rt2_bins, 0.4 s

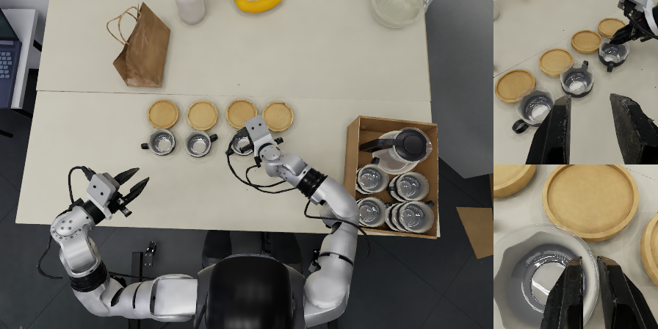R 384 4 42, 61 35 -71, 49 -87 0, 8. L 232 251 213, 69 -58 -43, -64 -77 1, 26. Camera 142 1 896, 18 2 -98, 3 -100 -1

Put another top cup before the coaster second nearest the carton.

0 128 128 128 129 128 129 172 128 128 128 128 128 128 172
